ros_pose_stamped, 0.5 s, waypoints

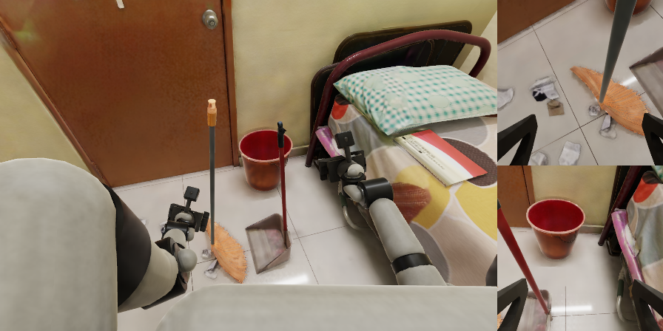R 620 -207 720, 88 10 -46, 18 -97 14, 89. L 552 268 499, 68 -4 -73, -19 -97 -13, 89. Base. Camera 64 56 1277, 69 1 -73, 1 -100 0
right_pose: {position: {x: 0.6196, y: -0.2067, z: 0.7202}, orientation: {x: 0.846, y: 0.116, z: 0.520, w: 0.012}}
right_gripper: {position: 0.0892}
left_pose: {position: {x: 0.5519, y: 0.2680, z: 0.4989}, orientation: {x: -0.922, y: 0.115, z: -0.368, w: 0.024}}
left_gripper: {position: 0.0893}
base: {forward: 0.0000, left: 0.0000, turn_left: 0.000}

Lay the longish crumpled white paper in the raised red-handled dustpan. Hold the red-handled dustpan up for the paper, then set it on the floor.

right_pose: {position: {x: 0.6274, y: -0.1781, z: 0.6879}, orientation: {x: 0.821, y: 0.138, z: 0.554, w: -0.019}}
left_pose: {position: {x: 0.5377, y: 0.2636, z: 0.3970}, orientation: {x: -0.925, y: 0.141, z: -0.353, w: 0.004}}
base: {forward: -0.0001, left: -0.0001, turn_left: 0.000}
